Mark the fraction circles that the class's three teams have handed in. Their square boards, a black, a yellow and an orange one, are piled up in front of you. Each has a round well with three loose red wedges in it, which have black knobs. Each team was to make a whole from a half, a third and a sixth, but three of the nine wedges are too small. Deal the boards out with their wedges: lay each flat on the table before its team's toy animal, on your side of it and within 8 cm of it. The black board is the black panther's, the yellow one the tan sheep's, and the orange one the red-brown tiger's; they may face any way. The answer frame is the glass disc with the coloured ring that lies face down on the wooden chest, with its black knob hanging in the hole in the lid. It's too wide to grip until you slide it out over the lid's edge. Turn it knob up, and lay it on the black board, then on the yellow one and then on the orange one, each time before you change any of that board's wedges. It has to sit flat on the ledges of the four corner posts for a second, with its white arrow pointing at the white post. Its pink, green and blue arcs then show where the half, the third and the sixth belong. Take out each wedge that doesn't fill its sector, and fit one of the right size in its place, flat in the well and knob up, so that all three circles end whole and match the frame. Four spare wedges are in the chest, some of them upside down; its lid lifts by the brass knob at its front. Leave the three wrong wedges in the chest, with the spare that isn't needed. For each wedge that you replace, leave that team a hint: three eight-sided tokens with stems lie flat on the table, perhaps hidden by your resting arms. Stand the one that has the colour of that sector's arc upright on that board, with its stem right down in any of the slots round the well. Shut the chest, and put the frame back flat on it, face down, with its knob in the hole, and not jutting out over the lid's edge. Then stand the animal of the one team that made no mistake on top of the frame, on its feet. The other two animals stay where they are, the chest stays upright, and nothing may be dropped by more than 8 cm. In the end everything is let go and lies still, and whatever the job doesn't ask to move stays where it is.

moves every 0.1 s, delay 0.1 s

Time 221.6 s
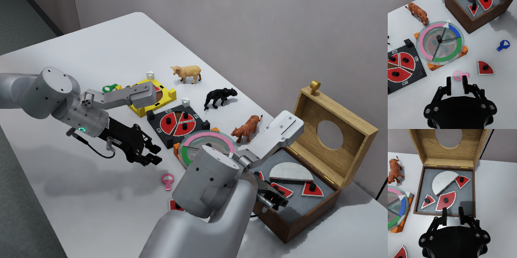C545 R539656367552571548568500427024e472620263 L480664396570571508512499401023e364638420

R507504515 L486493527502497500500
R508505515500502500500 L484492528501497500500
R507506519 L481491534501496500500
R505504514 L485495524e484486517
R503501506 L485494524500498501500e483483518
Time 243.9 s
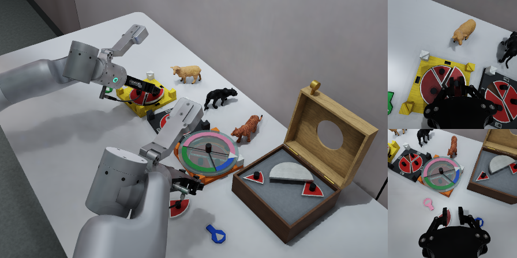C545 R498655373535571561587500450023e471614253 L474675463552569551581481444011e365644408

L495503502
L494503503
L495502502
L497502500
L498503499500499501490
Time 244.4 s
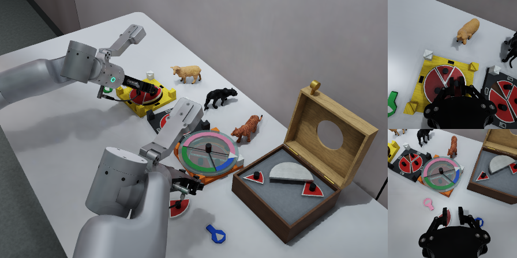C545 R498655373535571561587500450023e471614253 L472676464552569551581481444011e364644409

L499505499501499502490
L500505499503500505490
L501505499504500507490
L503503498504500507490
L504503497504500506490
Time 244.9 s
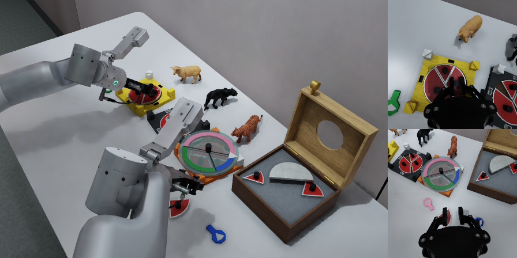C545 R498655373535571561587500450023e471614253 L472677465546570554582489444011e366644408

L503502497502500504490
L502501498
L501501499
hold
hold
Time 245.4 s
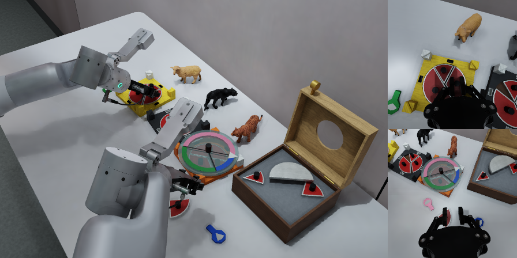C545 R498655373535571561587500450023e471614253 L473677464543571557583495444011e369643408

hold
hold
hold
L501501499500501500514
L500500499500501500512
L500500499500500500510
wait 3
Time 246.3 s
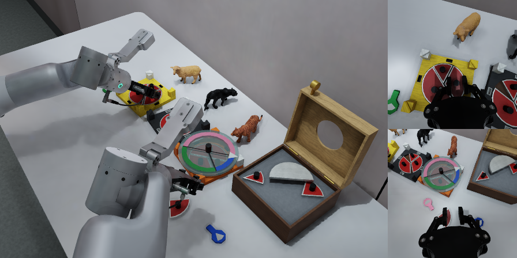C545 R498655373535571561587500450023e472614255 L473677464543571556582495444022e369643408

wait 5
R497503514500499500500 L501493501
R494506528500498500500 L502485502
R493508535500497500500 L497477500500504499500
R495509535500497500500 L490473498501507499500
R495509534500497500500 L484475499501507500500
R494508534500497500500 L482477498501509501500
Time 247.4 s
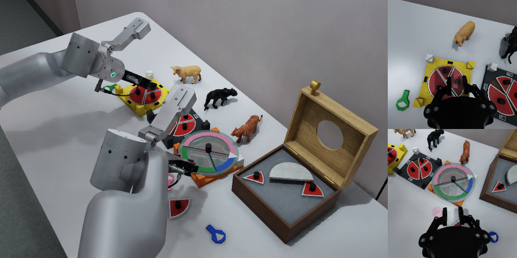C545 R495658387532571563589500454023e473620267 L471669463546570554579495439022e366643410

R494508534500497500500 L479476498501511501500
R495508533 L478477499501511500500
R495509533499497500500 L480480499501510500500
R494509535500497499500 L481483499501510501500
R495508534500497499500 L483484499501509501500e470483527
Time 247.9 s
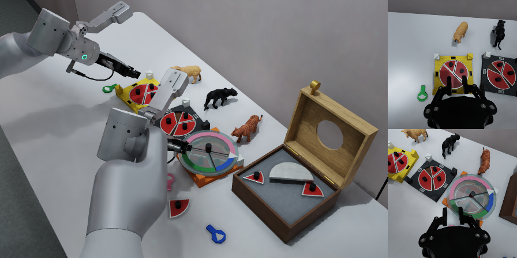C545 R491662404529571565591500459023e473623283 L461658461555571545566496425022e355642415

R494509534 L489490501501505500500e476482527
R496508534500498500500 L494497504503502501500
R495508534500497500500
R497508532499497500500 Le495490512
R496507530 Le494487515
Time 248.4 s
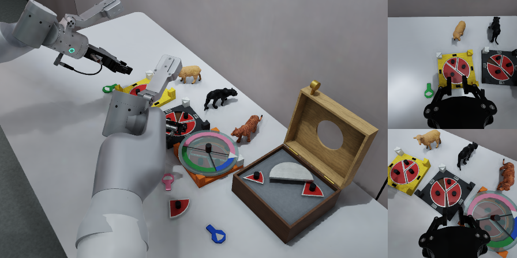C545 R488666422525571566593501464023e472623298 L458655461558570542561497421022e347637423

R497505525500498499500 L499498502
R498505520
R501503511
R500502509 Le495488513
R500502510500499500500 Le494486515
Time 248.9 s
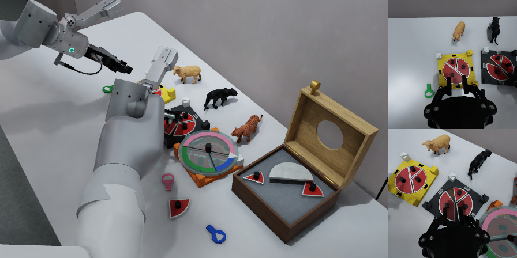C545 R486668432524571567594500466023e470621308 L458655461558570542561497421022e346635426

R499502511 L499500502
R501502508
R500502507
R500502507
R500501508500499499500 Le496490509
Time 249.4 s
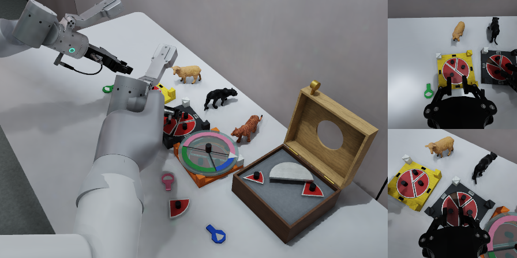C545 R485669436523571567594500467023e469620312 L458655461558570542561498421022e345632429

R501501507 Le497490509
R501501504 L499499502
R502500501
hold
hold
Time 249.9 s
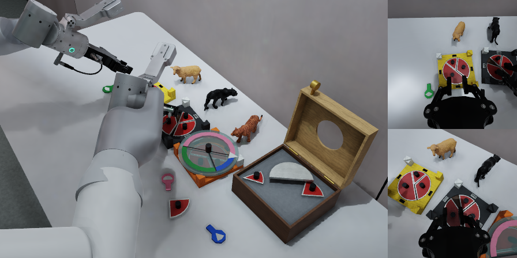C545 R485670438523571567595500468023e468620314 L458655461558570542561498421022e344630430

hold
hold
hold
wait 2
R501506500
R501511500
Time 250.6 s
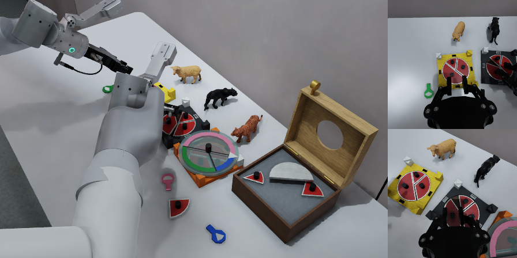C545 R485670438523570567595500468023e468619315 L458655461558570542561498421022e344629431

R499513499
R497511500
R498507500
R498507500
R498508500
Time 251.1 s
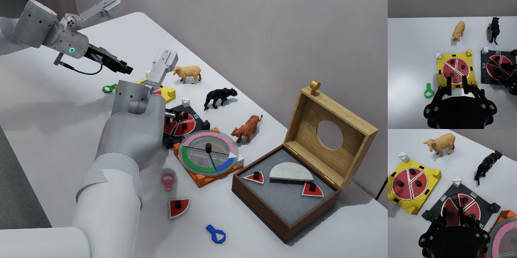C545 R486674438524570567595499467023e468620315 L458655461558570542561498421022e344629431

R498509500
R498508500
R498505500
R498502500
R498501501
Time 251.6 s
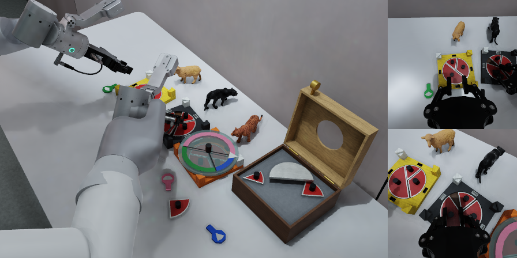C545 R486677438524570567595499467023e467621315 L458655461558570542561498421022e344629431

R498501501
R498500501500500501476
R498500500500500501476
R499500500500500501486
R499500500500500500488
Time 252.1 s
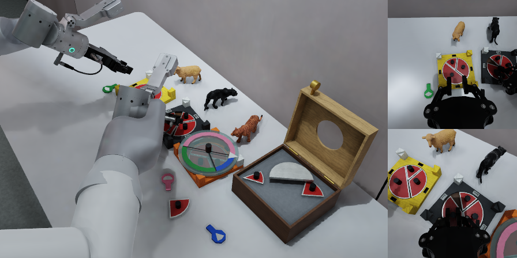C545 R485677438523571567595500468012e467621315 L458655461558570542561498421022e344629431

R499500500500500500488
R500500500500500500488
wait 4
R500498500
R500495501
R500490502
R501486502
R502473500
R502463498
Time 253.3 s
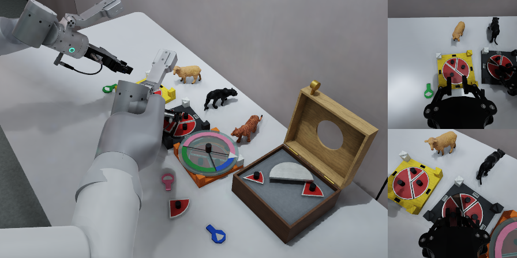C545 R485674438523571566595500468012e468620315 L458655461558570542561498421022e344629431

R512454490
R518452483501498500490
R527467476
R527482475501498499490
R525493473
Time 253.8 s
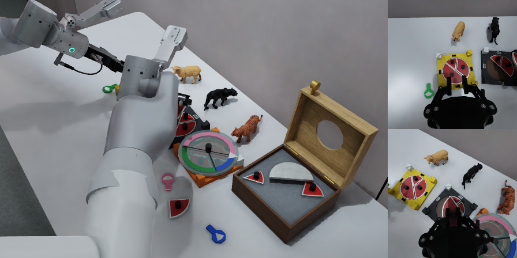C545 R492656431521571567595501470012e475615307 L458655461558570542561498421022e344629431

R527494472500498499490
R525496473
R528498471500499499490
R525499472500498499490
R527499472
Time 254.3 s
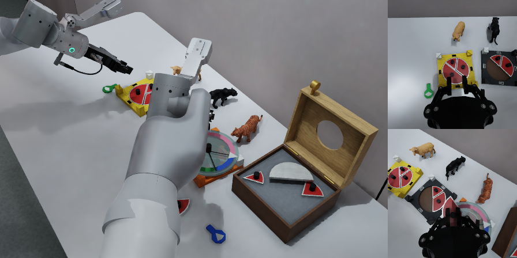C545 R504655417518571568596501473012e480611294 L458655461558570542561498421022e344629431

R527499472500498499490
R526498472
R528498471500499499490
R526499472500498499490
R528499471
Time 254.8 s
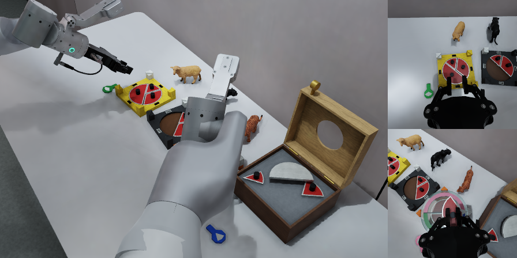C545 R516655403516571569597501477012e483606281 L458655461558570542561498421022e344629431

R529500471500499499490
R529499471500498500490
R528500470
R529499470500499499490
R528500471
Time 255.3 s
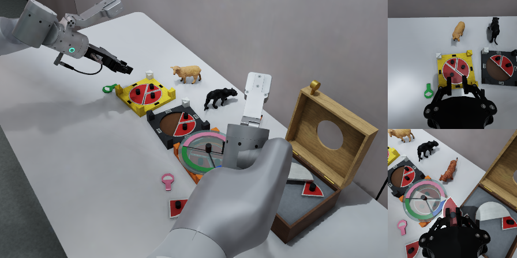C545 R528655389513571570598501481012e484601273 L458655461558570542561498421022e344629431

R529501470500499499490
R526501473
R523501476499500500490
R519501481500499500490
R513500488
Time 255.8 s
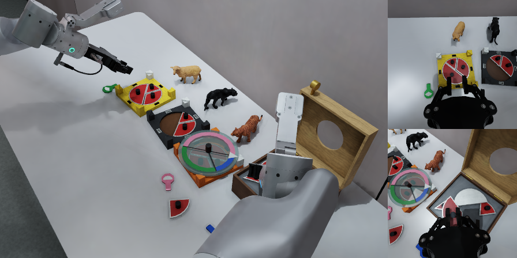C545 R539655377511571570599501484012e484597268 L458655461558570542561498421022e344629431

R510504490
R507505493
R508507491
R506507492
R506506493
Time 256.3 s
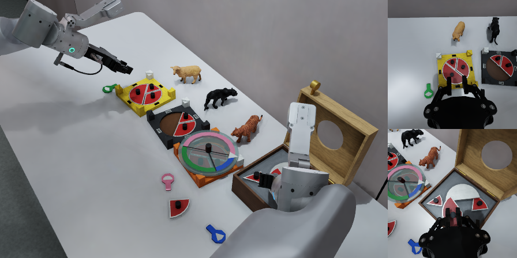C545 R543657373511570570599501484012e484597267 L458655461558570542561498421022e344629431

R506506493499499499490
R505506494
R505505495
R503502498
R501502498
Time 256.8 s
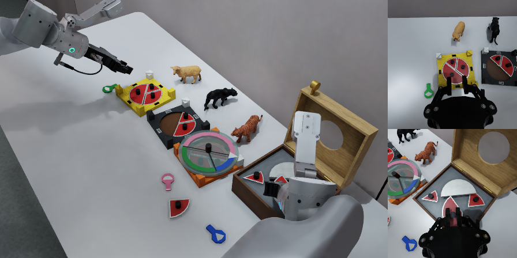C545 R545660371511571570599500484012e484597268 L458655461558570542561498421022e344629431

hold
hold
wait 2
R502503501
R504507502
R503510501
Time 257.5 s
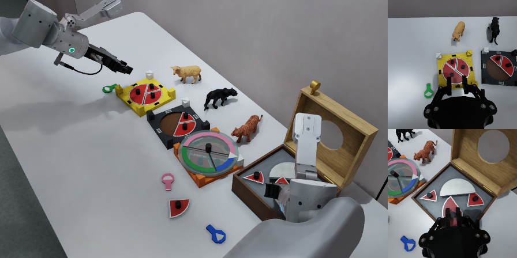C545 R546661371511571570599500485012e484598268 L458655461558570542561498421022e344629431

R500510500
R500507499
R500506500
R501507500
R501507500
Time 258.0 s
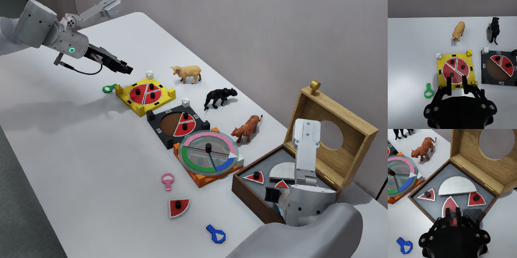C545 R546664371511571570599500485012e484599269 L458655461558570542561498421022e344629431

R501506500
R502505501
R502504501
R501502500
R500501499500499500514
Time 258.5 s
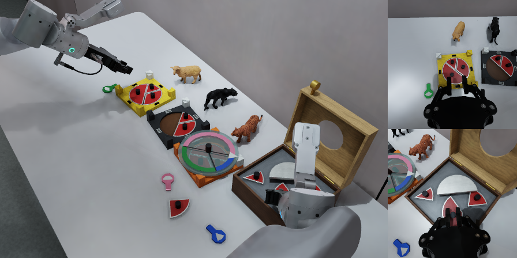C545 R546666371511571570599500485012e484600271 L458655461558570542561498421022e344629431

R500501500500499500512
R501501500500500500510
hold
hold
hold
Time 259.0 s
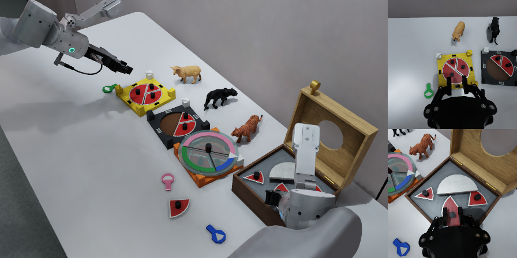C545 R546667371511571570599500485023e484600270 L458655461558570542561498421022e344629431

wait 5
R501492500
R502485501
R502481503501507500500
R502483504502515499500
R499489506502517498500
R498494507501517498500
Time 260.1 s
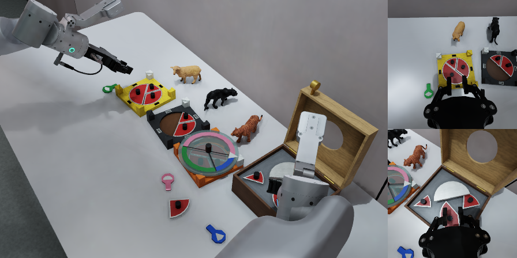C545 R548660373522570568596499471023e483600268 L458655461558570542561498421022e344629431

R499497508501518499533
R499498508502518499533
R497499509502517499523
R498499509502517498506
R499499509502518498500
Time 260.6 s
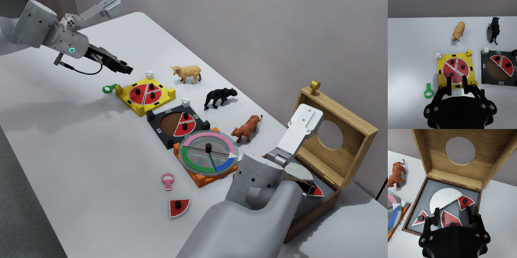C545 R550659375546567558580496440055e481607268 L458655461558570542561498421022e344629431

R499499510502518499500
R499499510502518499500
R500499509503518498500e491524525
R499500509503518499500e490523528
R500501508502518499500
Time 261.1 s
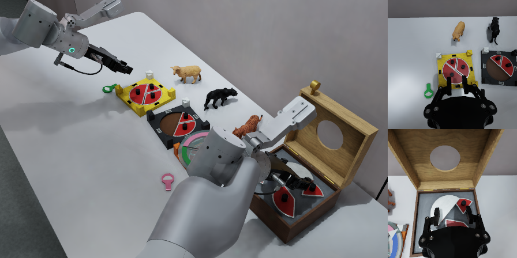C545 R551658379566563541556496417055e478616278 L458655461558570542561498421022e344629431

R501500508502518499500
R501500508502519499500
R502501507502519499500
R503499508502519498500
R503499504501511499500
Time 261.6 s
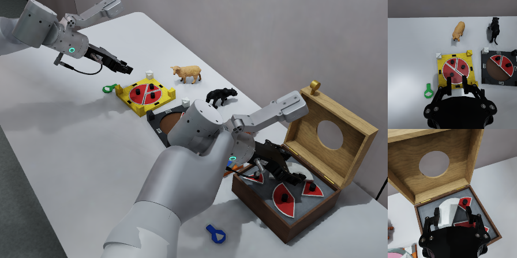C545 R552659382578560518524498403055e473622295 L458655461558570542561498421022e344629431

R501499505501510499500
R504499502501516498500
R500499507501511499500e489500529
R502498504501511499500e489497529
R504500501501516499500
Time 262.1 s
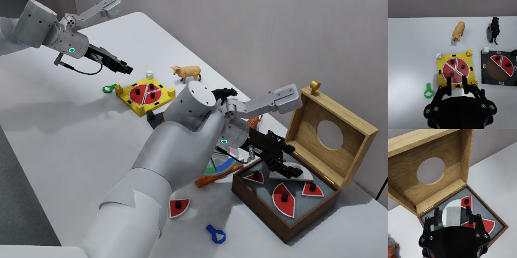C545 R552658385582558502503499400055e469622309 L458655461558570542561498421022e344629431

R501500505501511500500
R501498502500504500500
R503500497
hold
hold
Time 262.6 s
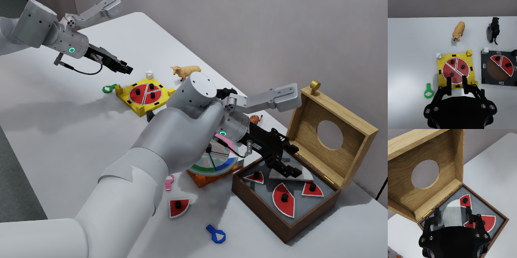C545 R553659386581558492491500400055e466619318 L458655461558570542561498421022e344629431

R500498501
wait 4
R499505500
R499510500
R498514500
R498513499
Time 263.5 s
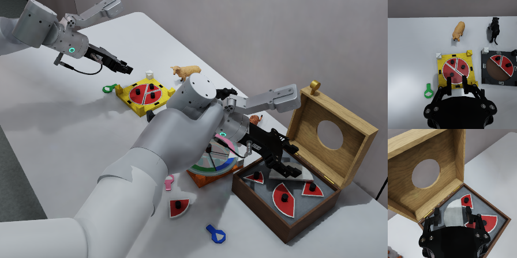C545 R553660386582557493491501400055e466620318 L458655461558570542561498421022e344629431

R498509499
R499509499
R499510499
R499511499
R499510499
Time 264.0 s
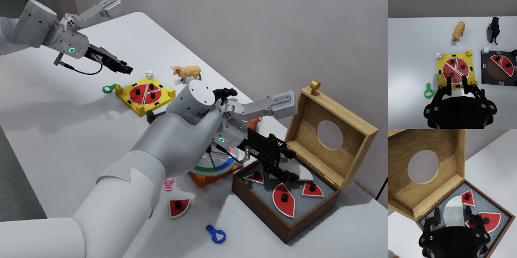C545 R552663386582557493491501400055e465620319 L458655461558570542561498421022e344629431

R499506499
R500504498
R500503499
R500503499
R500502499500500500460
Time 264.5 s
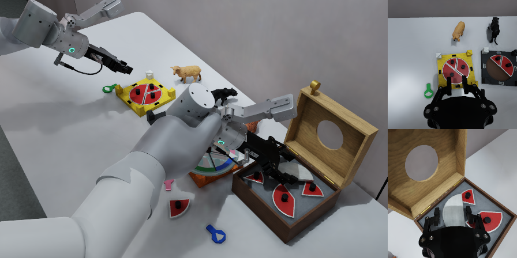C545 R552665386582557493491500400055e465620319 L458655461558570542561498421022e344629431

R500502499500500500460
R500501499500500500460
R500501499500500500460
R500501499500500500460
hold
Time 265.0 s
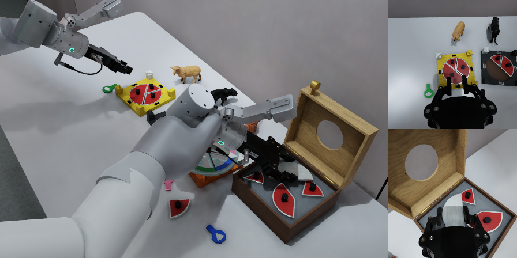C545 R552665386582557493491501400045e465621319 L458655461558570542561498421022e344629431

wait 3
R500499499 L505500486499505497500
R501496500 L509499471498509495500
R501496500 L507501473499508496500
R501493501 L507501472499509496500
R501490501 L509500467499511495500
R502487502 L510500463499512495500
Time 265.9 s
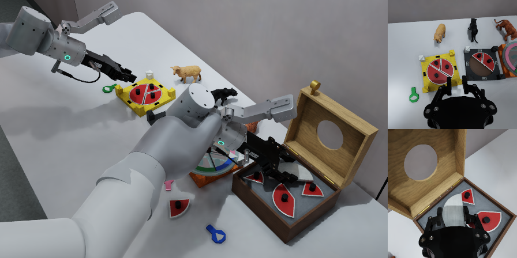C545 R552665386581557493491500400045e465621318 L462653450568566532549492413022e341629431

R502490502 L505501477499507497500
R495489502503497502490 L506501477499508497500
R488486502505494505490 L509500469499510495500
R486484503507492505490 L510500462498512494500
R491488503505495502490 L505502476499508497500
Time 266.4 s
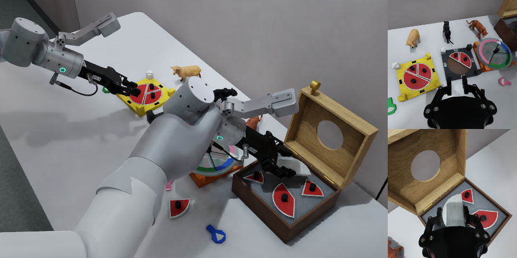C545 R549660386579561500497504400045e467622314 L467653435578559518532486406022e338629430

R491492503505495503490 L505501478499507497500
R487493504506493505490 L509499470499510495500
R486491504507491506490 L511500462499512494500
R491493503505495503490 L506501477499507497500
R491493503505495503490 L506500477499508497500
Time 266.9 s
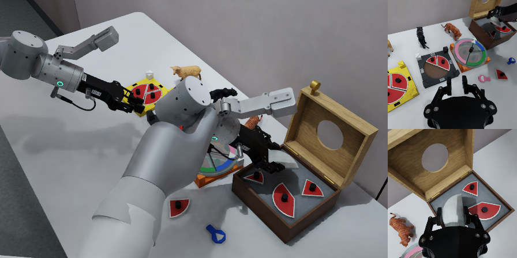C545 R543657388573567514507513401045e468626305 L471653421585553504516483403022e338629430

R487494504507493505490 L510497469499510494500
R486492503508491505490 L511499464498512494500
R492494502505495503490 L507500477499507497500
R490494503505494504490 L507500479499507497500
R484494505507491506490 L510498470499510494500
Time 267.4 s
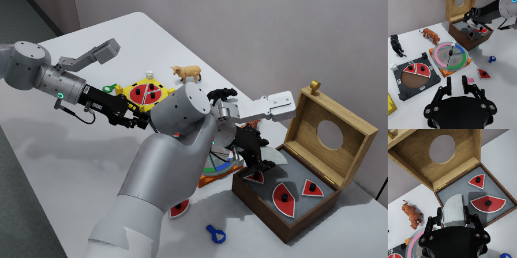C545 R537656389565570529517523404045e468628297 L475652408588546490499481402022e340629431

R487493503507492505490 L509499470499510495500
R484493503509491506490 L505500484520515494500
R479491505511488508490 L502500496541521491500
R478491504511488508490 L500500502549523490500
R478491504511488508490 L500500502550523489500
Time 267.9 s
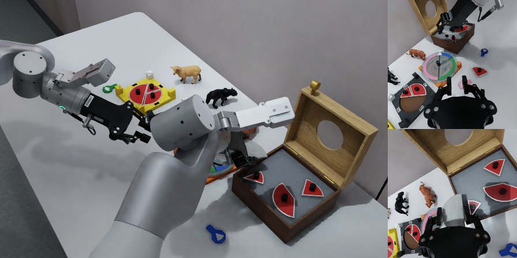C545 R527654392548572550530541414045e467631288 L478651399589541480471518406022e343624435

R477492504511487509490 L500499501550523489500
R479491503511487509490 L500500501550523490500
R479491503511488509490 L500499501549523490500
R478492503510488508490 L500498500549523490500
R478492504510487508490 L500499501550523490500
